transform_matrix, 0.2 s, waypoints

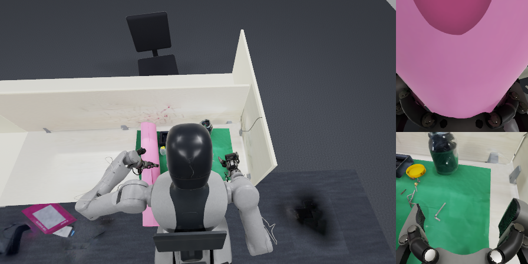R 325 -253 140, 95 20 -24, 21 -98 0, 120. L 276 287 54, 3 -33 -94, 11 -94 33, 120. Camera -178 -27 1397, 48 -2 -88, -5 -100 0
right matrix: 0.233 0.209 0.950 0.325 0.053 -0.978 0.202 -0.253 0.971 0.003 -0.239 0.140; gripper: 0.120
left matrix: 0.994 0.107 0.034 0.276 0.112 -0.938 -0.328 0.287 -0.003 0.329 -0.944 0.054; gripper: 0.120

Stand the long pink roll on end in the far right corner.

right matrix: 0.231 0.201 0.952 0.324 0.056 -0.980 0.193 -0.253 0.971 0.009 -0.237 0.139; gripper: 0.121
left matrix: 0.994 0.108 0.027 0.276 0.110 -0.939 -0.326 0.287 -0.010 0.327 -0.945 0.054; gripper: 0.080
